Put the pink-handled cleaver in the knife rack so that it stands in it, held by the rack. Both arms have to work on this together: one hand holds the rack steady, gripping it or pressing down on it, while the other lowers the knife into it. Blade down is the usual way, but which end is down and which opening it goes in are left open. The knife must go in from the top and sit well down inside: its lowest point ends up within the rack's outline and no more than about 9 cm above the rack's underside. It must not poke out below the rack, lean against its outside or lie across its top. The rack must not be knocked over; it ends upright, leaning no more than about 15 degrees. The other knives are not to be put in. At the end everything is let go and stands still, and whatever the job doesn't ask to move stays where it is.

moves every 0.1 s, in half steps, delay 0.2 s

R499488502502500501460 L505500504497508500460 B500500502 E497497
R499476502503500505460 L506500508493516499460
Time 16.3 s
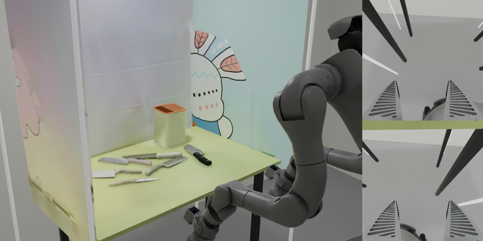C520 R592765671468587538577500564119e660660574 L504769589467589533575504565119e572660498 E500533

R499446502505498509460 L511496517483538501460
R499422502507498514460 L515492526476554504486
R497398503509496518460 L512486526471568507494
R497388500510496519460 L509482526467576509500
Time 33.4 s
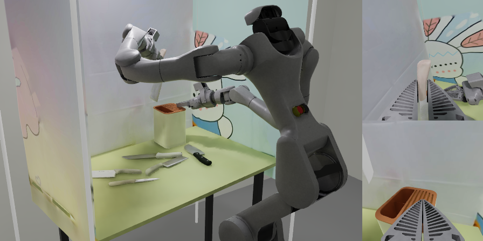C520 R492682792426534558562501578000e602659672 L473618775528546584589520460023e454582618 E500533

R503508500 L511556509500494484490
R503510500 L506532505501498493490
R503510500 L500508503
R503508500
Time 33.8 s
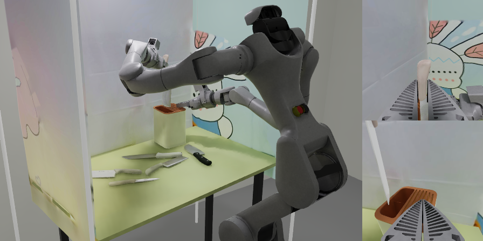C520 R492682792426534559562500578000e602659672 L477627779529540587594505466023e455593619 E500533

R503506500 L496498502
R504506498 L497496503
R504506498 L496496502
R503506500
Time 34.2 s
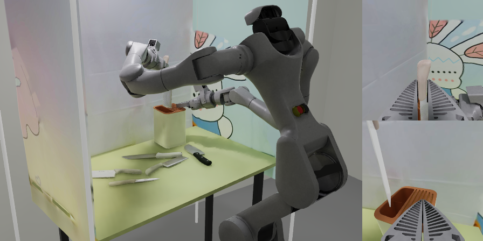C520 R492682792426534559562500578000e602659672 L478628779530540587594504466023e455594619 E500533

R501506498
R501506498
R501506498
R501506498
R501504498
R501504498
R501506498
R501506498
R501506498
R501510498 L500504500
R501516498 L502508501
R501514498 L503516500
R501514498 L506522500
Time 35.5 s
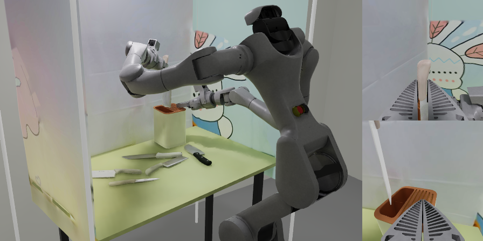C520 R492682792426533559562500578000e602659672 L477628779529539587594505466023e456594619 E500533

R504514498 L504534498
R504514498 L503542500
R503514497 L501552498
R503514497 L501558498
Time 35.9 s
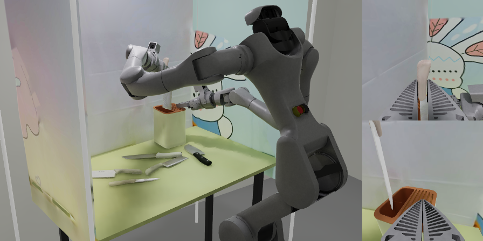C520 R492682792426533559562500578000e602659672 L477632779529539587594505466023e456596619 E500533

R504514498 L504566498
R503514497 L506572500
R503514497 L507576498
R504514498 L507576498
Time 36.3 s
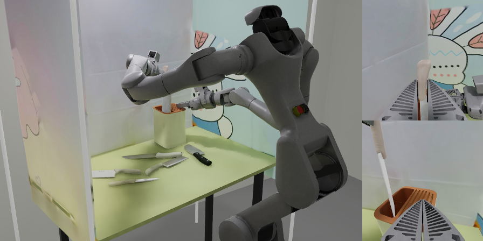C520 R492682792426533559562500578000e602659672 L477643779529539587594505467023e457601619 E500533

R504514498 L507576498
R503514497 L507576498
R503514497 L506576500e521540510
R503514497 L507576498e522540511
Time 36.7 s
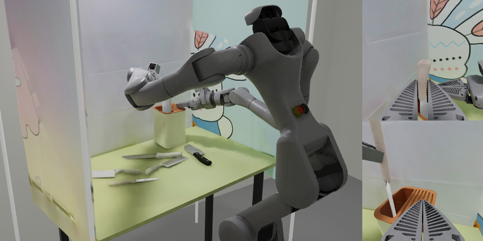C520 R492682792426533559562500578000e602659672 L477657779529539587594505467023e459606620 E500533

R504514498 L511572499
R504514498 L510568498
R503514497 L508552499
R503514497 L508544499
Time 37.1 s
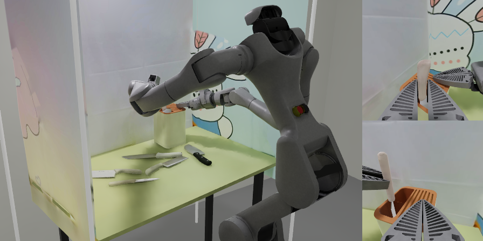C520 R492682792426533559562500578000e602659672 L476670779529539587594505467023e463613622 E500533

R504514498 L507530501
R504514498 L506520500
R503514497 L506510500
R503514497 L507506498
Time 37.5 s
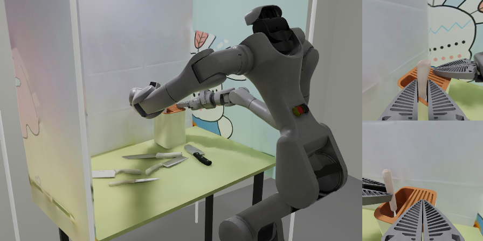C520 R492682792426533559562500578000e602659672 L477678779529539587594505467023e465615624 E500533

R503514497 L507504498
R504514498 L506504500
R504514498 L506504500
R503514497 L506504500
R503514497
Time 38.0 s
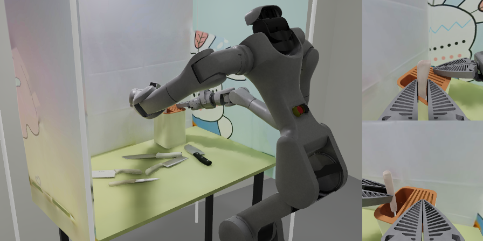C520 R492682792426533559562500578000e602659672 L477678779529539587594505467023e466615624 E500533

R503514497
R503514497
R504514498
R504514498
R503514497
R503514497
R504514498 L500500500500500500528
R503514497 L500500500500500500528
R503514497 L500500500500500500525
R504514498 L500500500498500499505
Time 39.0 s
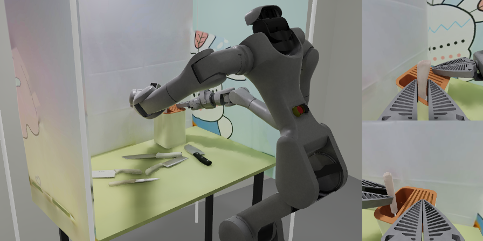C520 R492682792426533559562500578000e602659672 L477679779529539587594505466035e466615624 E500533

R504514498
R503514497
R503514497
R504514498 L498494493500498500511
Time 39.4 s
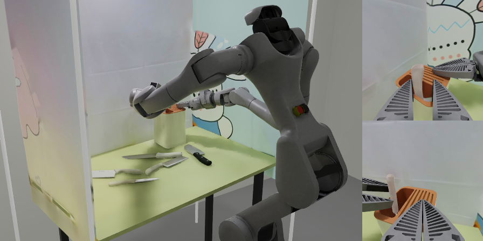C520 R492682792426533559562500578000e602659672 L478678779529539587594505466049e465615624 E500533

R503514497 L496486486500498500511
R505500497 L488470471500500500506
R507486495 L481460460
R521462484 L478454455
R535440474 L479454454
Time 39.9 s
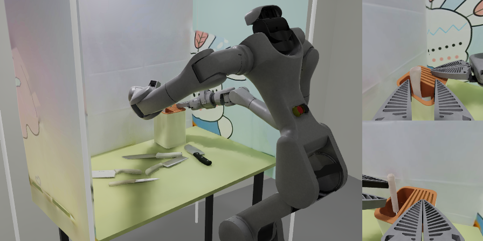C520 R492682792426534559562500578000e602659671 L477674776530539587594505466058e463614619 E500533

R533452473 L484468463
R525472474 L488480474
R513488485 L493494489
R502494494 L495498496
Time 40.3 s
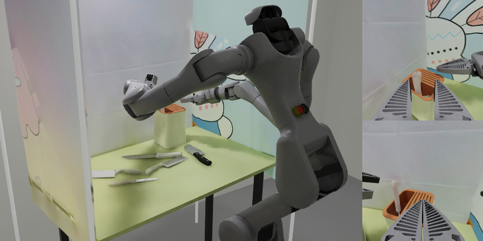C520 R498674788427534559563499578000e606660669 L474665768530539587594505466058e458612610 E500533

R498496499
R498494499
R498494499
R497494497
R498496499
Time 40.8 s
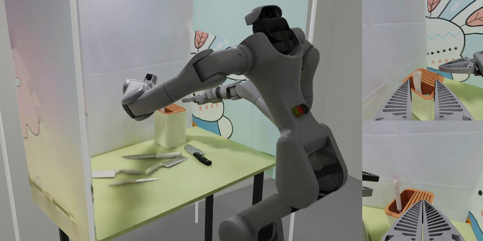C520 R499674787427534559563499578000e607660668 L474665767530539587594505466058e458612609 E500533

hold
hold
hold
hold
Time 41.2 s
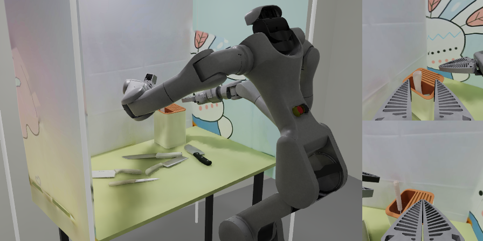C520 R499674787427534559563500578000e607660668 L474665767529539587594505466058e457612609 E500533

hold
hold
hold
hold
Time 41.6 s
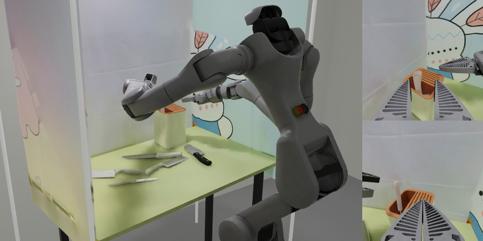C520 R499674786427534559563500578000e607660668 L474665767529539587594505466058e457612609 E500533

hold
hold
hold
hold
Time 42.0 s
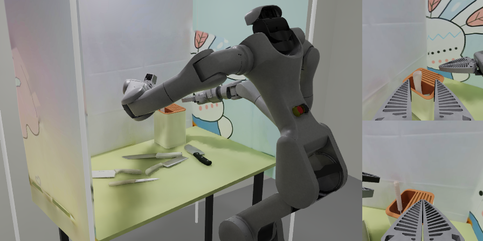C520 R499674786427534559563500578000e607660668 L474665767529539587594505466058e457612609 E500533

hold
hold
hold
hold
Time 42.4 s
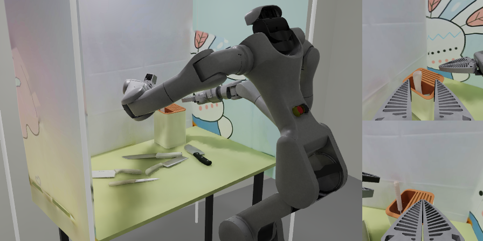C520 R499674786427534559563500578000e607660668 L474665767529539587594505466058e457612609 E500533

done
